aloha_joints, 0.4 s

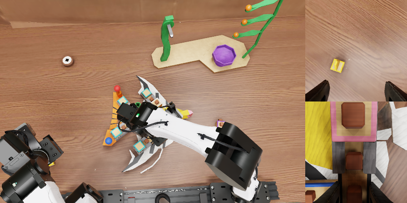R joints 57 116 84 -67 11 111, 227 11 69, 12 -21 -97, -81 -58 3, 31. L joints 42 46 45 -59 4 4, 164 378 185, 41 29 -87, 57 -82 0, 60. Camera 44 46 888, 34 -2 -94, -6 -100 0
[0.725, 0.797, 0.783, -1.024, 0.062, 0.079, 0.64, 0.998, 2.016, 1.461, -1.174, 0.199, 1.942, 0.33]

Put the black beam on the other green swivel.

[0.725, 0.797, 0.783, -1.024, 0.062, 0.079, 0.63, 0.999, 2.046, 1.465, -1.167, 0.200, 1.950, 0.00]
